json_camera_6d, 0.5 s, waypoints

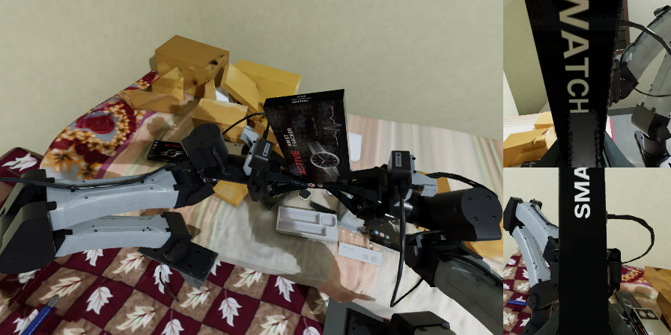R 145 26 414, -95 -30 4, 28 -82 50, 19. L 94 22 437, 95 15 -29, -28 82 -50, 19. Camera 755, 1 -64 -77
{"right": {"position": [0.145, 0.026, 0.414], "rotation": [0.122, -0.484, -0.866, 0.281, -0.820, 0.498], "gripper": 0.019}, "left": {"position": [0.094, 0.022, 0.437], "rotation": [-0.160, -0.552, -0.819, -0.279, 0.821, -0.498], "gripper": 0.019}}

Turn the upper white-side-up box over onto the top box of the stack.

{"right": {"position": [0.157, 0.021, 0.428], "rotation": [0.247, -0.815, -0.524, 0.263, -0.464, 0.846], "gripper": 0.000}, "left": {"position": [0.102, 0.027, 0.446], "rotation": [-0.021, -0.872, -0.489, -0.250, 0.478, -0.842], "gripper": 0.000}}
